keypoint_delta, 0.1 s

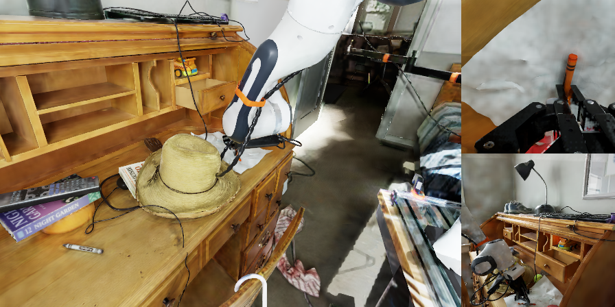R 50 421 787, -11 91 41, -96 0 -27, 7. Camera 439, 3 48 88, 100 -6 0

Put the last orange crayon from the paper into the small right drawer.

R502501499495500496508500500
